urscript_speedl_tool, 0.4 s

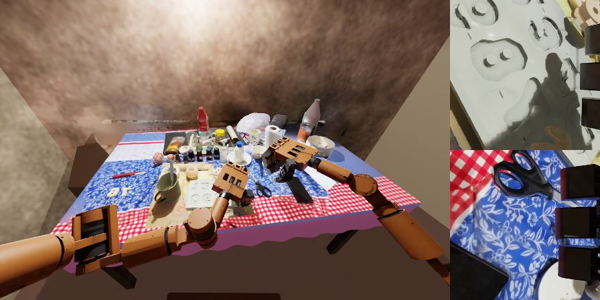R 238 501 511, 3 99 -13, -21 -12 -97, 43, tips -133 -54 130, -144 -102 127, -120 -130 127, -97 -155 115. L 52 599 477, -18 98 -1, -44 -7 89, 73, tips -132 53 134, -165 135 128, -141 164 127, -115 189 116. Base. Camera 637, 0 57 82, 100 -1 0

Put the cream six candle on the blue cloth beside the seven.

speedl(in_tool([0.000, 0.000, 0.000, 0.00, 0.00, 0.00]), a=5) # right
rq_move(163) # right
set_thumb([0.000, 0.000, 0.000]) # right
set_index([0.000, 0.000, 0.000]) # right
set_middle([0.000, 0.000, 0.000]) # right
set_ring([0.000, 0.000, 0.000]) # right
speedl(in_tool([-0.008, -0.001, 0.011, 0.00, -0.01, 0.00]), a=5) # left
rq_move(103) # left
set_thumb([0.003, 0.002, -0.001]) # left
set_index([0.000, 0.000, 0.000]) # left
set_middle([0.000, 0.000, 0.000]) # left
set_ring([0.000, 0.000, 0.000]) # left
set_base([0.000, 0.000, 0.000])
